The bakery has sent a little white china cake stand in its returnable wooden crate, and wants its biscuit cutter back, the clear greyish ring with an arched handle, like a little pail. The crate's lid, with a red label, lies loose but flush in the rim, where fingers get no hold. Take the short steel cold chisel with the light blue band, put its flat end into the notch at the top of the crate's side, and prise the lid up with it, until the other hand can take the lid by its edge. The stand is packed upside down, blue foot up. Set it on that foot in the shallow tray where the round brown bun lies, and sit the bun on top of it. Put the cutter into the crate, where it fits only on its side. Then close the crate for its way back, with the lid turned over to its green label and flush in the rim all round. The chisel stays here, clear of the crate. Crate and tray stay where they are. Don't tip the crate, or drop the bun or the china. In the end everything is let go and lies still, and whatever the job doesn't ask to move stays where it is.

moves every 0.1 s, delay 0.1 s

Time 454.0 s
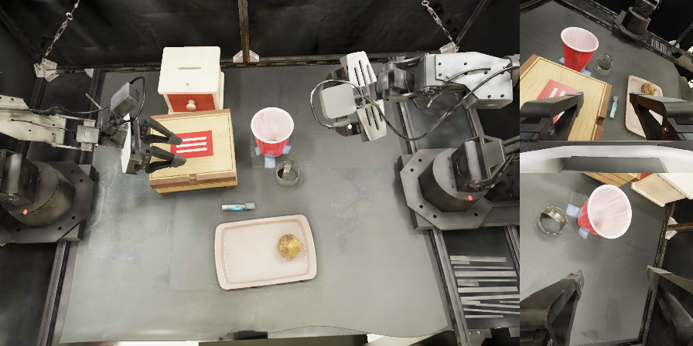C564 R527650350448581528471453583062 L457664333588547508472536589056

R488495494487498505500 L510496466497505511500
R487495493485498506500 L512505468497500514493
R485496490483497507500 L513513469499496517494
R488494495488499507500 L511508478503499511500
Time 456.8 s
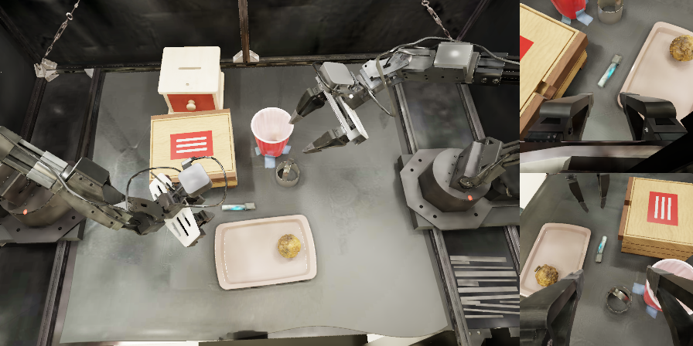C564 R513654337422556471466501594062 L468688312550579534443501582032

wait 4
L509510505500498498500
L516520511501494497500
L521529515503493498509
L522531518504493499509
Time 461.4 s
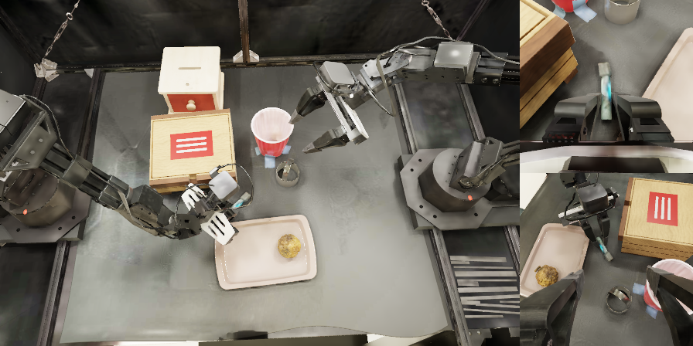C564 R513654337422555471466501594062 L481707319550575544433502574013

L500500502500499500489
L500501502500499500489
R488502502500499496500 L497488496499498500490
R477502505499498492500 L494474491
R469503505499498490500 L491464482498493500490
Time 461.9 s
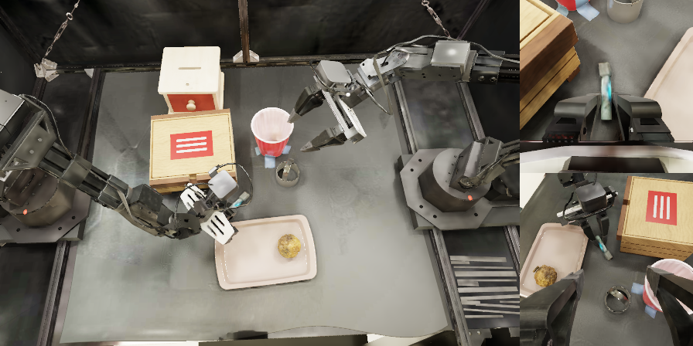C564 R511654338424557471466503594062 L479707320548576545431501573013

R467504505500497490500 L491458474497489499490
R478503502501498494500 L498467478497492497490
R478504503501499493500 L501470482496489497490
R473505504501499492500 L500471485495485497490
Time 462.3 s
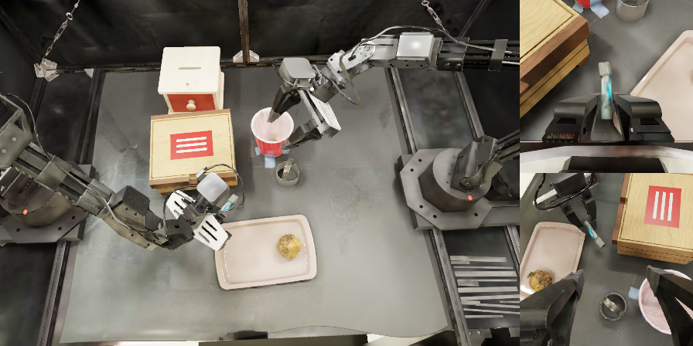C564 R501656340431565469465507593062 L474699314540578548423500564013

R469508504502499491500 L497470487495481498490
R468509504503500490500 L495470485495480498490
R468511504504501490500 L494472486494479498490
R468511504504501491500 L494473487494479497490
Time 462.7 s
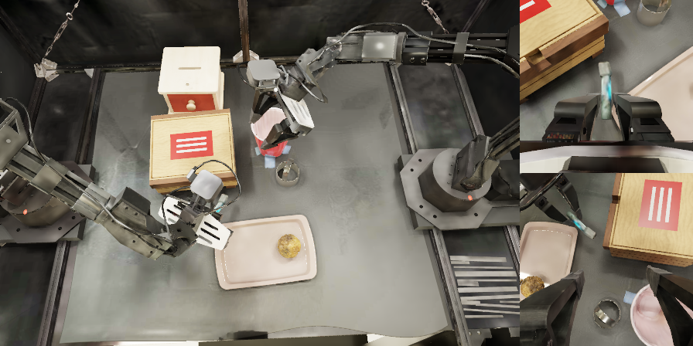C564 R491660342439574471468511594062 L470694311527580553411500545013

R469513504505502491500 L493475489494479497490
R470514504505503492500 L492476490494479498490
R471515503506503492500 L492476491494479498490
R472516502506503492500 L491477492494479498490
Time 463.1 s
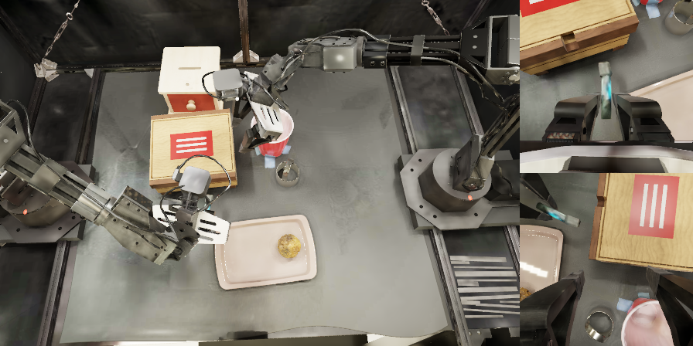C564 R481666343448582476473510596062 L465689309511584554402500519013

R482509501505502496500 L497481495496486497490
R483507501505502497500 L499483499496490496490
R483507502505503497500 L500485503497491496490
R483508500505503497500 L499486504497491497490
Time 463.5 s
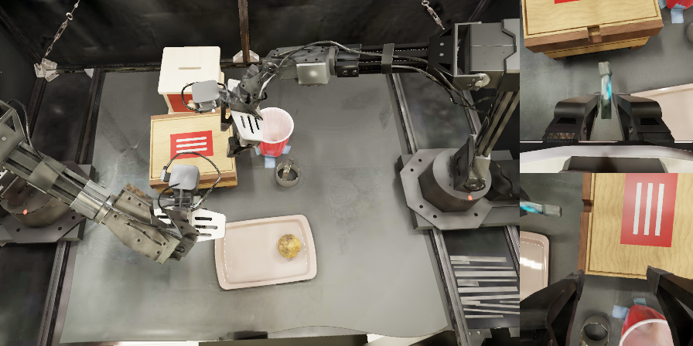C564 R475673344454587483478508597062 L461687308501586551400500502013

R488503499504501499500 L501487503498494497490
R490501499503501499500 L503489504498497497490
R490500500503501499500 L504490506499498496490
R490500499503501500500 L504491507499499496490
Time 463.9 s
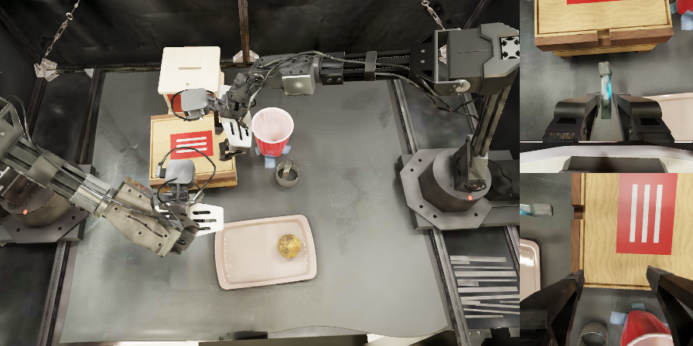C564 R471677345458590487481505598062 L460686309497587550400499495013

R491500498503501500500 L503493508500499497490
R492499499503501500500 L503492508500500497490
R491499499503501500500 L503493508500500497490
R491498499 L503493508499500497490
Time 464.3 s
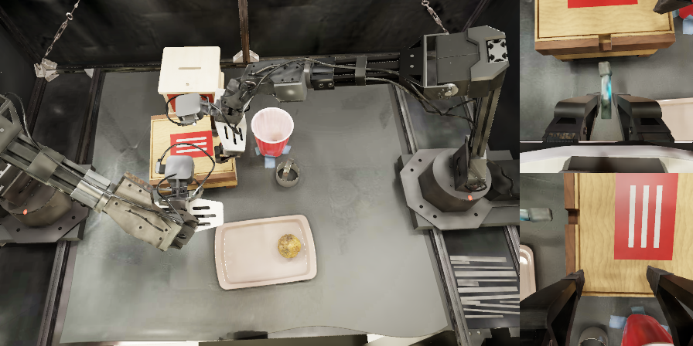C564 R469679345460591490483503599062 L459687311497587550400500494013

R493496499 L504492506499500497490
R495494498 L504492503
R496492499 L504491501
R497492499 L504491501
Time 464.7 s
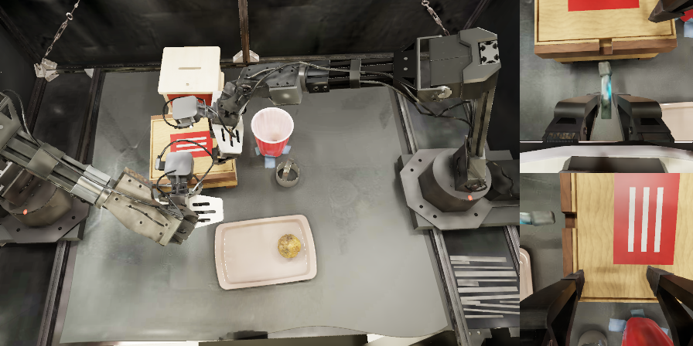C564 R468681345461591491484503599062 L459687313497587549400500494013

R497492498 L504491501
R497492499 L504491501
R497493499 L504493501
R497493499 L503496501
R498494500 L502497501
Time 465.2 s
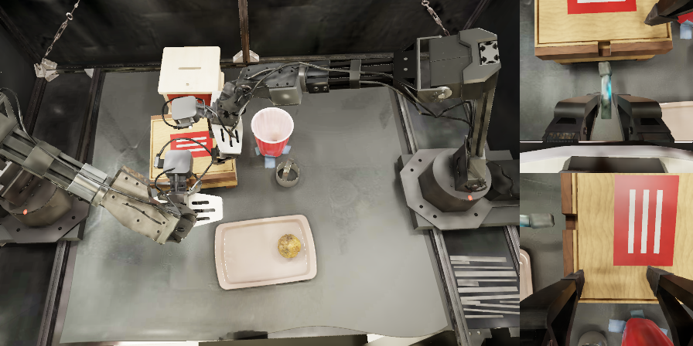C564 R468680345460591491483502599062 L459685313499587549400502494013

R499495500 L502498500
R500496500 L502499500
R500496500 L501499499
R500497500
hold
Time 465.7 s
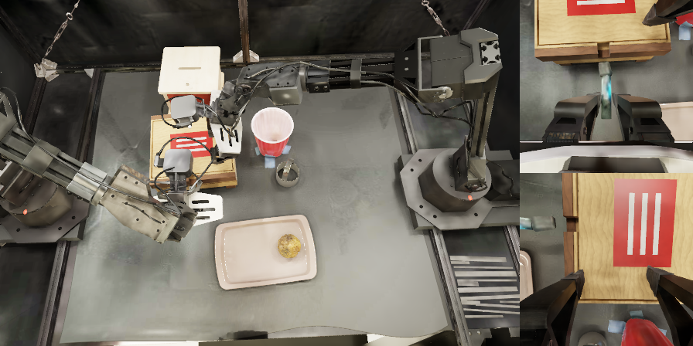C564 R467679345459591492483501599062 L460685313499587549400502494013

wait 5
L500500503
L500500507
L500501507
L499503508
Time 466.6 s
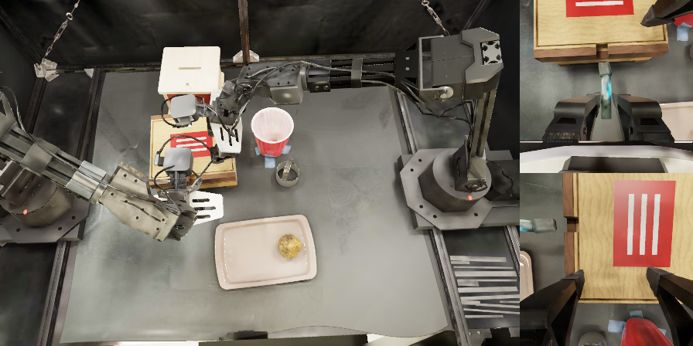C564 R467679345459591492483501599062 L460684314500587549400503494013

L498503509
L496504508
L495506508
L495509509
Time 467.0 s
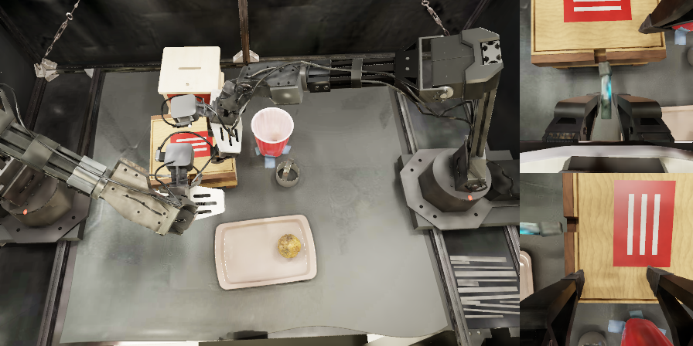C564 R467679345459591492483501599062 L461684316500588548400504494013

L495508508
L496506507
L495505507
L496504507
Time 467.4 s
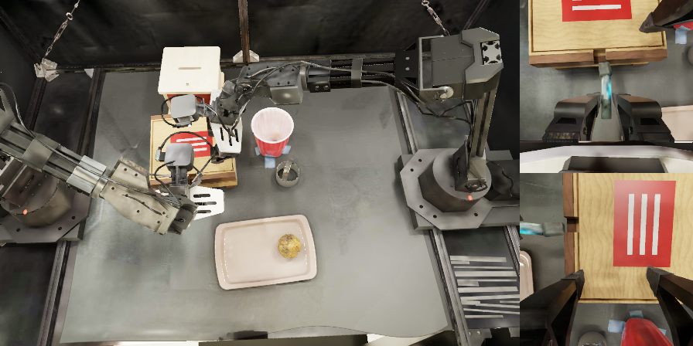C564 R467679345459591492483501599062 L461685316501588548400504495013

L496504507
L496504507
L496504507
L497503505
L499501502
L500501497
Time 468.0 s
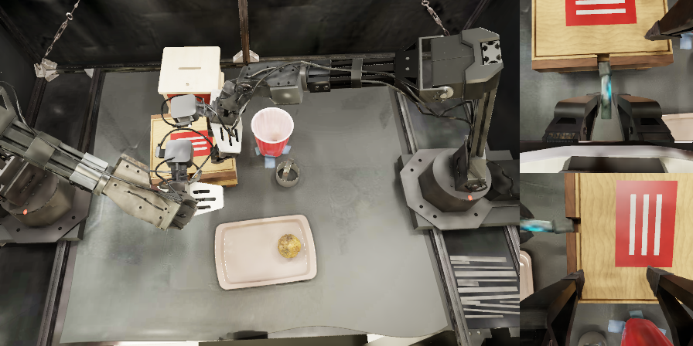C564 R467679344459591492483501599062 L459686319499587549400503493013

L500501496
L500501497
L500501497
L500501497
L500501497
hold
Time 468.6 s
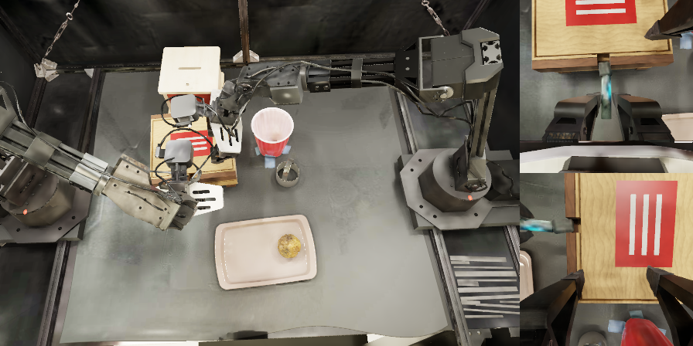C564 R467679344459591492483501599062 L459686318499587549400503494013

hold
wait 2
R504486500501501503500 L499500503
R507471501502501506500 L498501506
R507475501502500505500 L498501506
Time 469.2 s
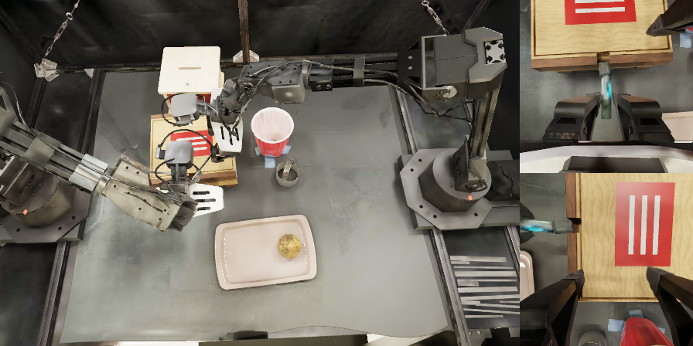C564 R468676345457590492483500599062 L459686318499587549400503494013

R510483502505499508500 L499500508
R514489504509499510500 L498500511
R516488505513498514493 L498500514
R516489504515498515493 L498500515
